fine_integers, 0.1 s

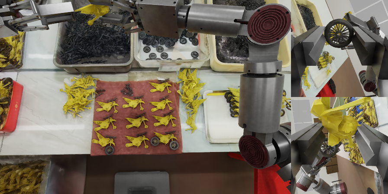R 616 70 475, 39 88 -29, -15 -25 -96, 39. L 597 142 487, 34 -92 -18, -39 -31 87, 35. Camera 282 -30 820, 31 -1 -95, -2 -100 0
61602,7040,47487,-18226,4182,-2654,3950,59690,14237,48687,17880,-1216,6143,3485

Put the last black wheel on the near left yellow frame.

61775,6768,47401,-18286,4269,-2701,2862,59619,14538,48749,17893,-1165,6126,3095
